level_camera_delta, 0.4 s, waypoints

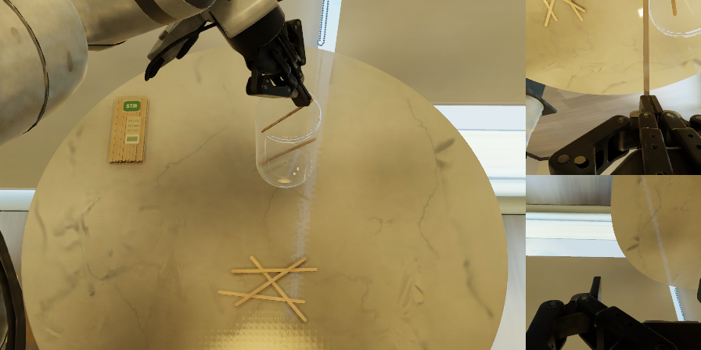R 361 582 343, -1 89 45, -100 -1 -1, 88. L 50 674 517, 48 86 -20, 38 0 92, 4. Camera 958, 0 86 51, 100 0 0

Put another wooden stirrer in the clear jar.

L516485546498477493496
